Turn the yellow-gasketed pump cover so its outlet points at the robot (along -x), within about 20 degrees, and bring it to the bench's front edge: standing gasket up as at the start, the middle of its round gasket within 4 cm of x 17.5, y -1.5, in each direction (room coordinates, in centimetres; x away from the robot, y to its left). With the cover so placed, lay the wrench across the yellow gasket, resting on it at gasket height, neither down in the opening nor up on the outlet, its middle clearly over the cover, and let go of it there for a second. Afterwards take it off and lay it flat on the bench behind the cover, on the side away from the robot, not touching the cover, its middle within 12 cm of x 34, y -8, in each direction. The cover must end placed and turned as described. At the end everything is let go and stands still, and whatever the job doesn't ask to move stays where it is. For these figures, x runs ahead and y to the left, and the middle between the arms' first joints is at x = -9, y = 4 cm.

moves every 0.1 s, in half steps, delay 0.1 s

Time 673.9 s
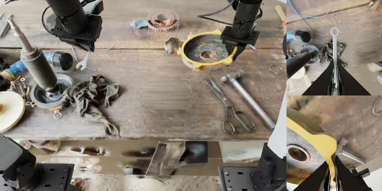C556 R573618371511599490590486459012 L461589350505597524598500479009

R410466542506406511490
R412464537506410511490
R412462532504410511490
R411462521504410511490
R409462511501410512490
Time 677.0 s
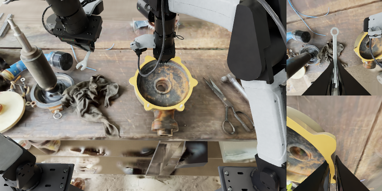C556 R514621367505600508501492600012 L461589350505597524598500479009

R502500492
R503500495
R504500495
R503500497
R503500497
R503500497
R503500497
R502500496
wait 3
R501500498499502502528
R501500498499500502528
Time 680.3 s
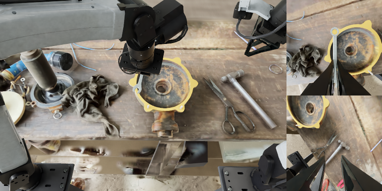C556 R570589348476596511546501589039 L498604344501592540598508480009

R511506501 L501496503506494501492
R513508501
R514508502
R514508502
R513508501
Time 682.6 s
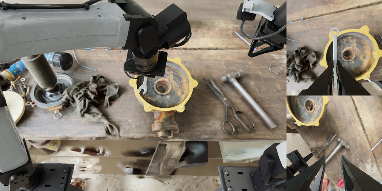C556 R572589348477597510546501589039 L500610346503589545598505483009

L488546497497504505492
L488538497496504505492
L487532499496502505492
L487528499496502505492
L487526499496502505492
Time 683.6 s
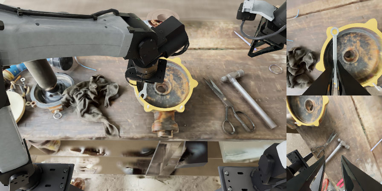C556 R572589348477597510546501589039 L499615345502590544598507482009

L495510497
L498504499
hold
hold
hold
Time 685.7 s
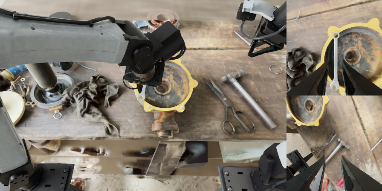C556 R572589348477597510546501589039 L500614346508583556598503481036

L485462493547500500500
L484470501531498504500
L487472500520498505500
L495472502513500501500
L500472500510500498500
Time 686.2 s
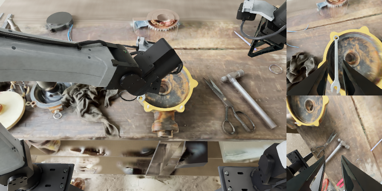C556 R572589348477597510546501589039 L498612345508572569598507481036

L501474498508500497500
L502474496507500499500
L502480496505500498500
L501488498
L500494500
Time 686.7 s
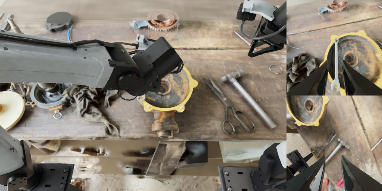C556 R572589348477597510546501589039 L498609345509570571598507482036

hold
hold
hold
L501508494500502500491
L502516492500502500491
L499530488502504501495
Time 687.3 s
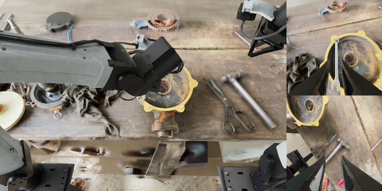C556 R572589348477597510546501589039 L498610344509570571598507481028

L498540490
L495538496
L497532503
L499526506
L497528507
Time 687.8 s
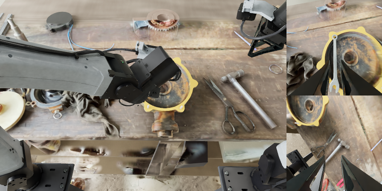C556 R572589348477597510546501589039 L499613344511568572598505480027

L495528506497500505500
L493528506497500507500
L493530506497500507500
L493530506497500507500
L494530504495498506500
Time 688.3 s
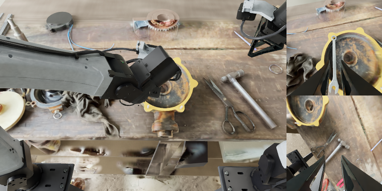C556 R572589348477597510546501589039 L499613344512568572598506479027

L493524501496500505500
L497512501
L497506501
hold
hold
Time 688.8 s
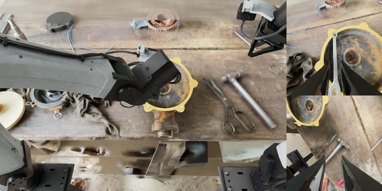C556 R572589348477597510546501589039 L499616344510569572597508479027

hold
hold
L500500500500500500473
L500498500500500500473
L500498500500500500492
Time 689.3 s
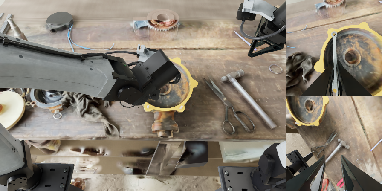C556 R572589348477597510546501589039 L499616344510569571597507479010

L500498500500500500492
L500498500500500500492
hold
L500490500
L500482500
L504464506
L506444511498504499492
L522426539495514497492
L535412563494522495492
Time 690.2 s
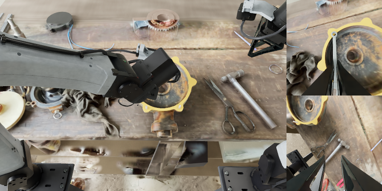C556 R572589348477597510546501589039 L497613347508573568597511476010

L547416593491536496492
L554438607484548501492
L559466615481560507492
L563478615480568504492
L567492608483572499492
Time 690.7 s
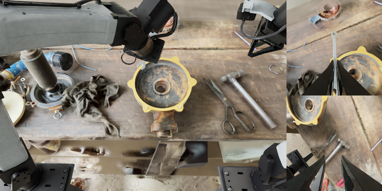C556 R572589348477597510546501589039 L503605370519580556590509456009

L568502604487572494492
L565528592490568493492
L562548584493566492492
L557566566495558491492
L551572557497550488492
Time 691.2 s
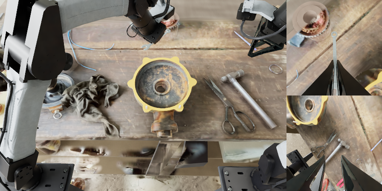C556 R572589348477597510546501589039 L511619393537585537567503426009

L542568537499538488492
L538562528501530487492
L530544516505520489492
L526532510505512489492
L519516502503508493492
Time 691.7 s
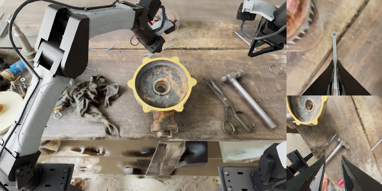C556 R572589348477597510546501589039 L514633398545584532557501418009

L511522494498506495492
L508524493
L508522493
L508514493
L507508494
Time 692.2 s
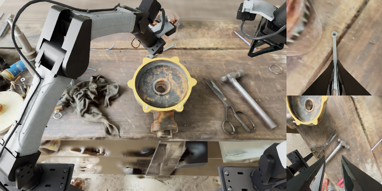C556 R572589348477597510546501589039 L515636398546583531556501417009

L507508494
L505508494
L507508494
L505508494
L504506495
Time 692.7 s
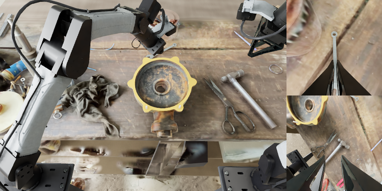C556 R572589348477597510546501589039 L515636398547583531555500417009

L502506496
L501506498
L499506497
L499506497
L499506497
L499504497
L499504497
L499504497
L498504499
L498504499
L498504499
L498502499499500502538
L498500499499500502538
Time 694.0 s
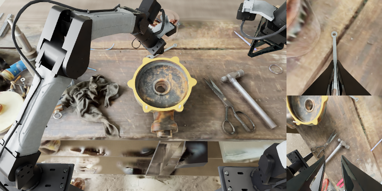C556 R572589348477597510546501589040 L516636398548583530555499416021

L500496500500500500525
L500500500500500500500
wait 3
L500494500
L500486500
L496468498
L495448497
L486416487
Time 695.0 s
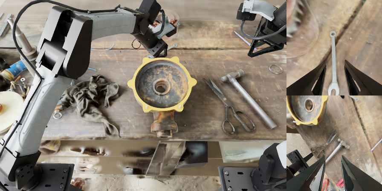C556 R572589348477597510546501589040 L516636397548583528553498415046

L481384478
L473352468507498494500
L470320464513498491500
L471312467517498488500
L473324468517498488500
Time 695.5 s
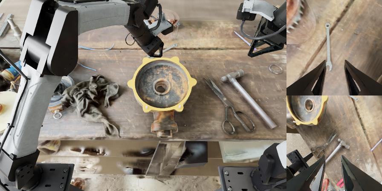C556 R572589348477597510546501589040 L509622387545586524553495416046

L478364476514498489500
L480396482510498492500
L486424491510498493500
L492434498510498493500
L497434503510500492500
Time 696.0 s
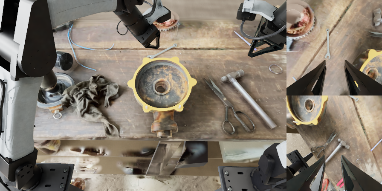C556 R572589348477597510546501589040 L506612383546585525553496416046

L497432503510500492500
L497432503510500492500
L498432504510500492500
L500436504510500492500
L502450505510500493500
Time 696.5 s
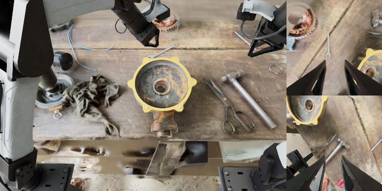C556 R572589348477597510546501589040 L505608383547584527554497416046

L504472506506500496500
L504488506
L504494506
L503496503
hold
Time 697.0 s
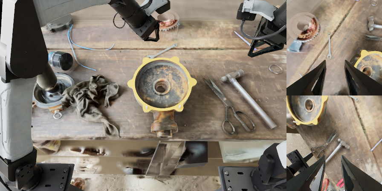C556 R572589348477597510546501589040 L506604384549582529553498415046

hold
hold
hold
hold
hold
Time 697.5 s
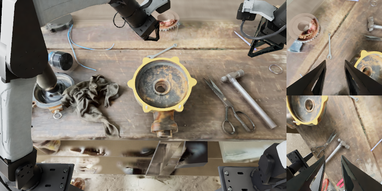C556 R572589348477597510546501589040 L506604384549582529553498415046

hold
hold
hold
hold
hold
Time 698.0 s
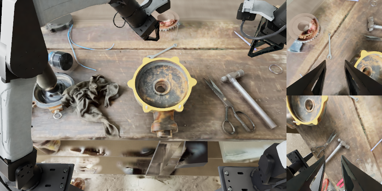C556 R572589348477597510546501589040 L506604384549582529553498415046

hold
hold
hold
hold
hold
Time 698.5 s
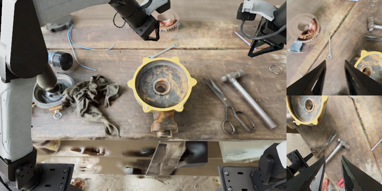C556 R572589348477597510546501589040 L506604384549582529553498415046

done
